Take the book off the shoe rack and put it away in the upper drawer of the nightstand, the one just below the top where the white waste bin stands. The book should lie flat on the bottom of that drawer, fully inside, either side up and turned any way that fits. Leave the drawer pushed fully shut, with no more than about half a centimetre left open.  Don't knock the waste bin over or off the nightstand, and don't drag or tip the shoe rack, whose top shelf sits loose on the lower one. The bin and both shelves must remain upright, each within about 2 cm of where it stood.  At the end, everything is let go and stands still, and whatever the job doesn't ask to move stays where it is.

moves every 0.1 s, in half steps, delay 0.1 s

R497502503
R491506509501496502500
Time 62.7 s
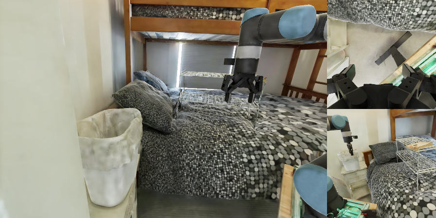C519 R575544399500600497599501512085

R479514518501494504500
R465522528503490508500
R453534537504486507500
R444542542505482509500
R435552545506478511500
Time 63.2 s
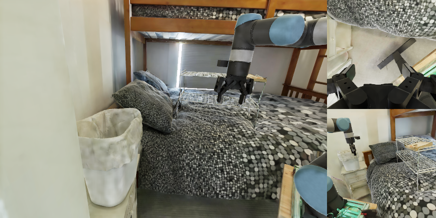C519 R568548406495600499598505519085

R425560546506476513500
R417568547507472515500
R411574544508472516500
R408580541508468516500
R404586534509468516500
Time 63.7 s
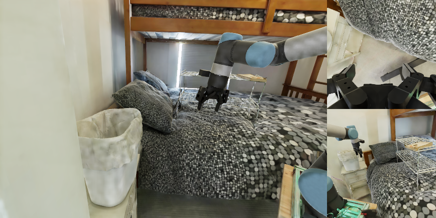C519 R549561417483598504591514539085

R401590527512464517500
R403594518513464519500
R403598507513462519500
R406600498513462519500
R409600486515462518500
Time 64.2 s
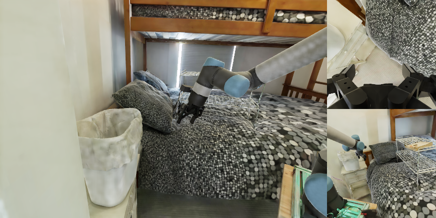C519 R526581424466594508573521565085

R416600475516462518500
R423598465516462518500
R430596456516462518500
R439590449515462518500
R446586440516464518500
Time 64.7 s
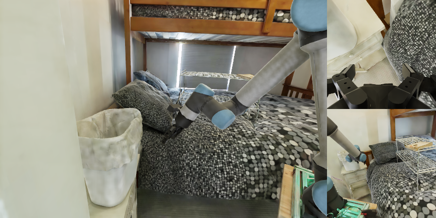C519 R507602418450586508547519586085

R455580435516466516500
R465574432516468516500
R473568431513468515500
R481562430513470515500
R485554431513472513500
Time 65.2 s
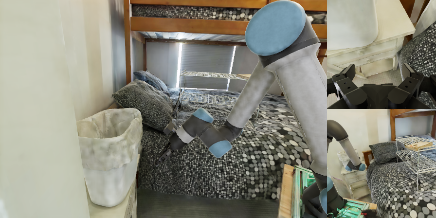C519 R497618405437577504520512597085

R491546435513476513500
R495540441512480511500
R499534448509484508500
R503528457506486506500
R504520467504490505500
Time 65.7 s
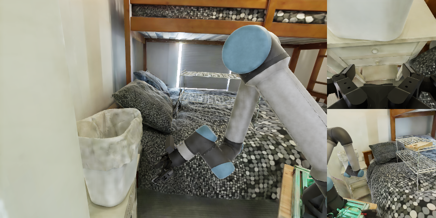C519 R494626392429571500503503600085

R503514478503494501500
R502508487
R504506492
R503504495
R503504497
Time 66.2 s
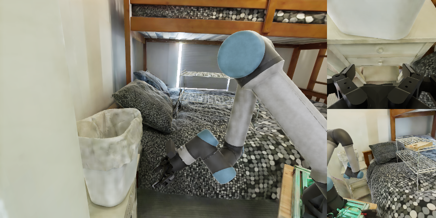C519 R495628389428570499499501600085

R501502497
hold
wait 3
R494510500501500502460
R485520501501500502460
R479526501501500504460
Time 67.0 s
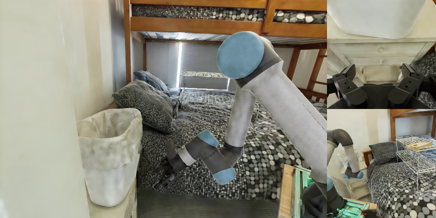C519 R494629389428569499499501600076

R477524501501500502460
R478524503499500504475
R478524503499500504485
R480526503
R484520501
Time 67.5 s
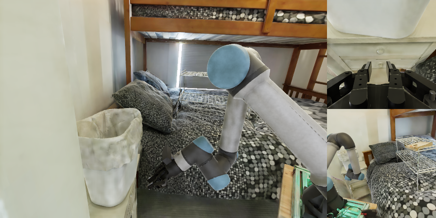C519 R490635389426568499499501600028

R482518502
R479520501501500504500
R475524502
R475524502
R475522502501500502500
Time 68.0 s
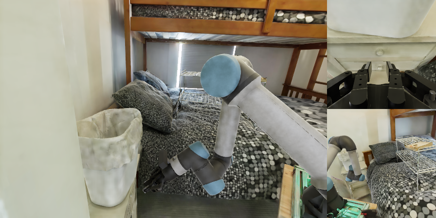C519 R485640389425566499499500600028

R477524501501500504500
R477524501
R482518502
R482514502
R484514501
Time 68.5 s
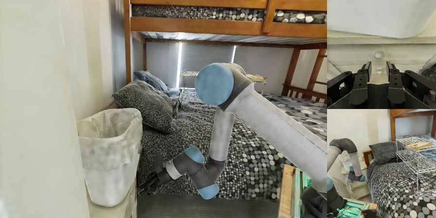C519 R480645390424565499499500600028

R481514500
R483514499
R485512499
R487512500
R487510500
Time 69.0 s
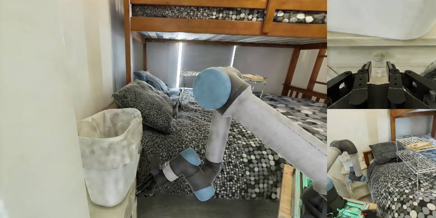C519 R477647390424565499499500600028

R487510500
R489508499
R492508501
R492508501
R492508501
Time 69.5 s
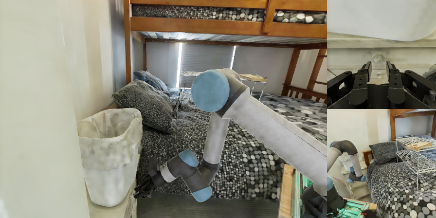C519 R475649390424565499499500600028

R492506501
R494506500
R494504500501502502500
R496506499
R494504500
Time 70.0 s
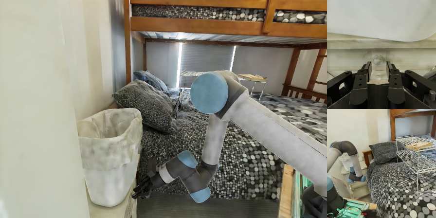C519 R474650390424565500499499600028

R494504500
R494504500
R494506500
R494506500
R494504500
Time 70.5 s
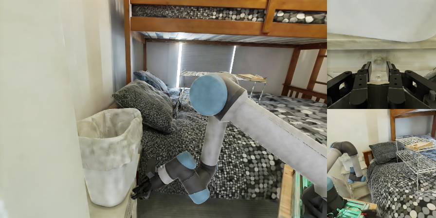C519 R472651390424564500500499600028

R496504499
R496504499
R496504499
R496504499
R498502501
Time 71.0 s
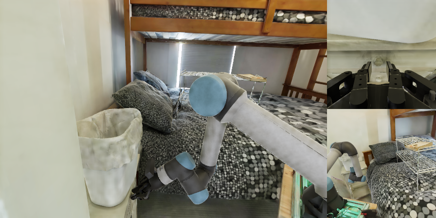C519 R472651390424564500500499600028

hold
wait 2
R500502500500500500472
R502502499500500500472
R504500501500500500473
R511496496500500500483
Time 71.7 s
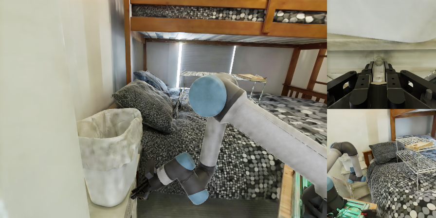C519 R472651390424565500500499600017

R510496499500500500482
R515496499500500500482
R520498502
R528498503
R534498501499500498490
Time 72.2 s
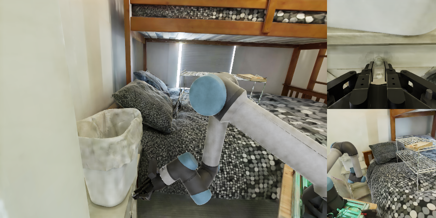C519 R475652390424565500500500600017

R535498503
R535498503501500496490
R535498503
R535498503501500496490
R525498504
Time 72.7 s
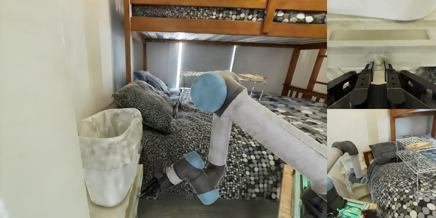C519 R483651390425566500499500600017

R525498504
R529498505501500497490
R535498505
R535498505501500496490
R535498505
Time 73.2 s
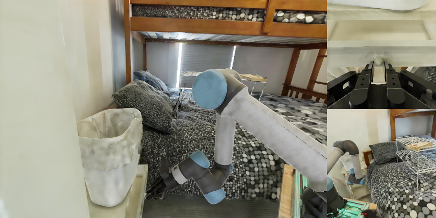C519 R489651390426568499499500600017

R536500507
R534500508501502497490
R525498506
R527498506
R530498507499500498490
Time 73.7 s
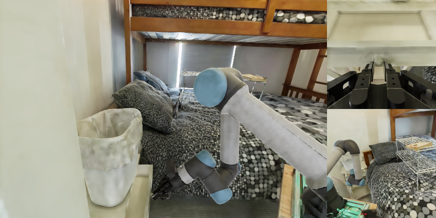C519 R496651390428569499499500600017

R536498507501498496490
R535498505
R535496505
R534496506501502497490
R532496506
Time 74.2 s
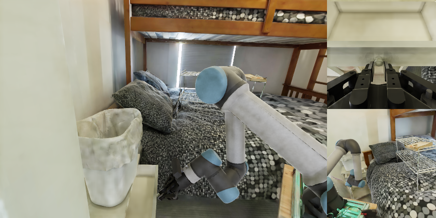C519 R503651390429571498498500600017

R523496507501500497490
R523496507
R522496508
R523496507502500499490
R519496506
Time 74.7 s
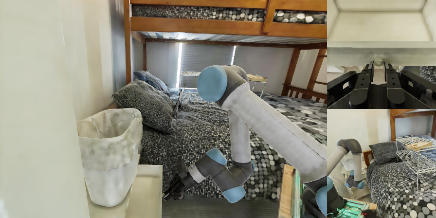C519 R509651390430572498497500600017

R517496507501500497490
R515496508
R515496508
R515496508
R513498506
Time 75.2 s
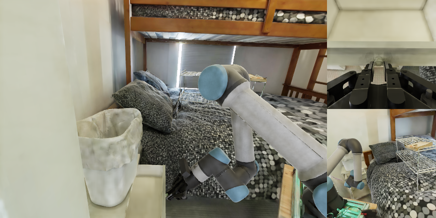C519 R512651390432573498497500600017

R511498507504500499490
R510498505
R510498505
R510498505
R508498506
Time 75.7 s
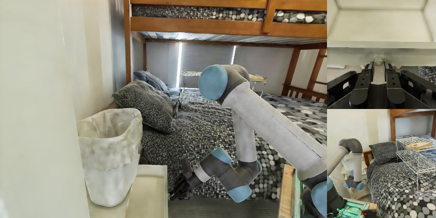C519 R514651390432573498496499600017

R508498506
R508498506
R508498506
R508498506
R506498506
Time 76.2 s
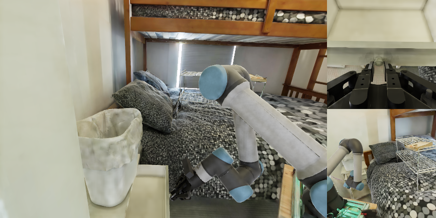C519 R516651390432573498496499600017

R506498506
R506498506
R508498506
R508498506502502499490
R508498506
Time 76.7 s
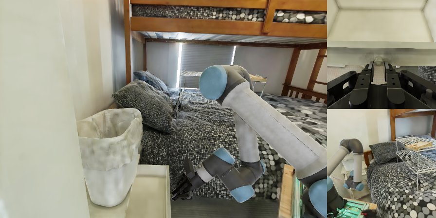C519 R517652390432573498496499600017

R506498506
R504498505
R502498506
R502498506
R502498506
R502498506
R502498506
R502498506
R502498506500502500517
R502498506500502500517
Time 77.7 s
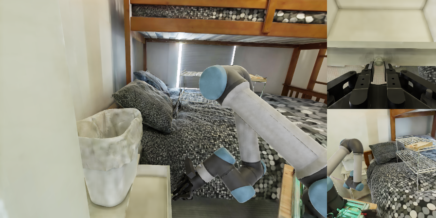C519 R518651390432574498497499600017

R502498506500500500517
R502498506502500499510
hold
hold
hold
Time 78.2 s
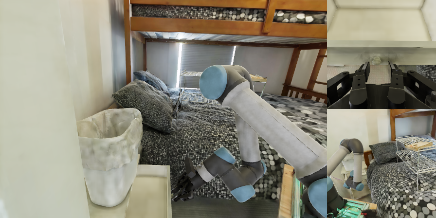C519 R518652391433574499497499600034

hold
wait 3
R512458511500500500531
R526416521498502501531
R534392539492516509530
R534402550488528515517
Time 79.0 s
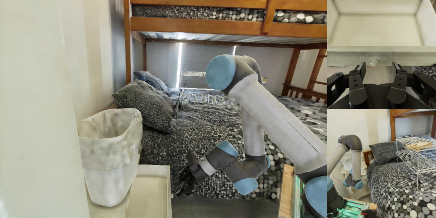C519 R521642393432573499499500600054

R535414560483536518500
R534416564483534518500
R536420570484536520500
R537420572485536520500
R539424573485536518500
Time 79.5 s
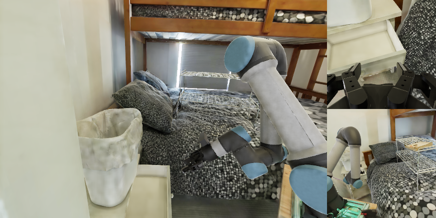C519 R529622407424564510524514596065

R539426573483534518500
R542428575483534518500
R544430574484536520500
R546430575483536518500
R546432575483536518500
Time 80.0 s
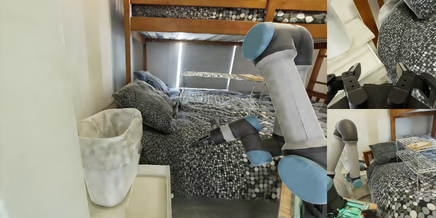C519 R538605424420554525546531583065

R548430575483536518500
R550432574484536520500
R552434573484536520500
R552434573483534518500
R556434572485534518500
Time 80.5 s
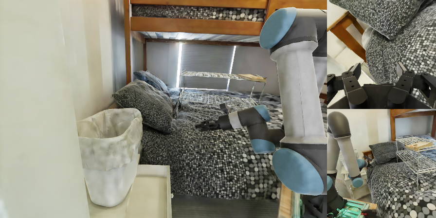C519 R549590441421546541561549562065

R558432573485536518500
R560436573485536520500
R560434573484536520500
R563436570484536520500
R565434567483536518500
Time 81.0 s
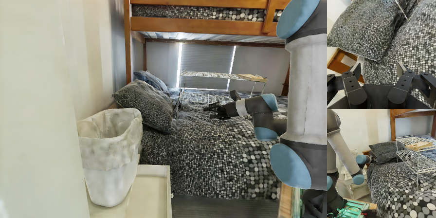C519 R563575457428541556566565536065

R568436566483536518500
R570436565483534518500
R571436563485536518500
R573436560485536518500
R575434559485536518500
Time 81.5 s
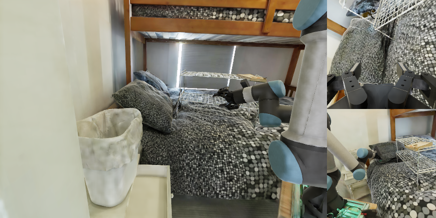C519 R578560471440540569562578508065

R576436557484536520500
R579434554484536520500
R580436551484536520500
R582434549485534518500
R582436544485536518500
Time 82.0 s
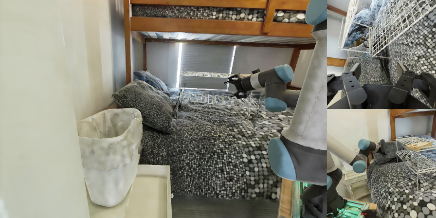C519 R596546483455542579548586481065

R585434541485536518500
R585434539483536518500
R586432537483536518500
R587432532485536518500
R588432530485536520500
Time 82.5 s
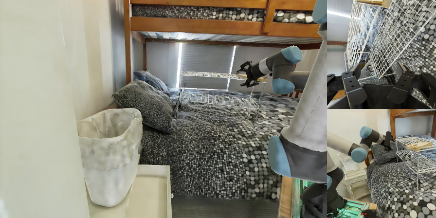C519 R615531492472548583526587459065

R587432528485536520500
R588430523484536520500
R587430521485536518500
R555454513491522511500
R523478507497508503500
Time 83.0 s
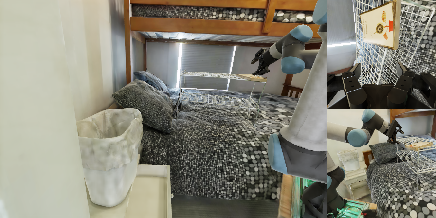C519 R634516497487555582500583444065

hold
R503496501
hold
hold
hold
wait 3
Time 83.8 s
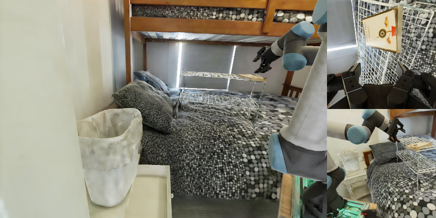C519 R635514497488556582499583444065

R507512502509500501500
R511522503520498502500
R515530501526496502500
R511522501517496501500
R509522503517496501500
R509526503520494502500
